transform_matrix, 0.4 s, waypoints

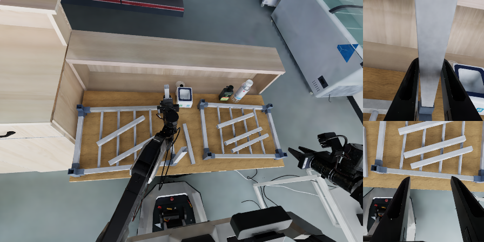R 253 -351 429, 70 1 -71, 1 -100 0, 43. L 618 61 219, 100 -2 -5, -1 -99 14, 20. Camera 161 186 947, 39 -22 -89, -14 -97 18
right matrix: 0.712 0.006 0.702 0.253 0.003 -1.000 0.006 -0.351 0.702 -0.002 -0.712 0.429; gripper: 0.043
left matrix: 0.051 -0.015 0.999 0.618 0.135 -0.991 -0.022 0.061 0.989 0.136 -0.049 0.219; gripper: 0.020

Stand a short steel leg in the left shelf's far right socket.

right matrix: 0.712 0.018 0.702 0.253 0.011 -1.000 0.015 -0.351 0.703 -0.003 -0.712 0.430; gripper: 0.044
left matrix: 0.129 -0.008 0.992 0.631 0.051 -0.999 -0.015 0.051 0.990 0.052 -0.128 0.203; gripper: 0.000
